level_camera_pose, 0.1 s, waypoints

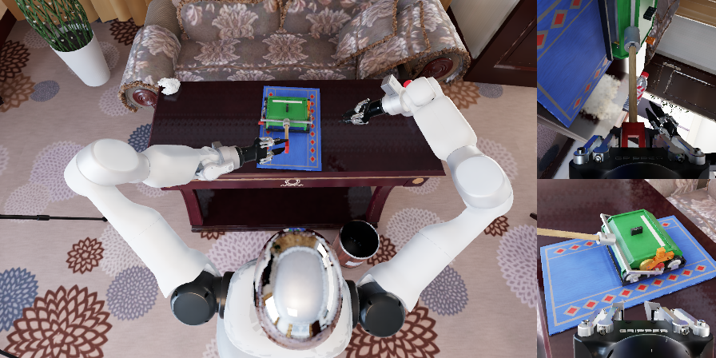R 277 912 721, -61 74 27, 41 0 91, 29. L 63 909 606, 88 22 42, 2 -90 44, 30. Camera 1054, 0 89 46, 100 -1 0
R569728430439574527541500591029 L516727401588522542502410544030

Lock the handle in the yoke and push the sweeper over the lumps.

R569728430438574527540500592029 L516727408588522542502410544000
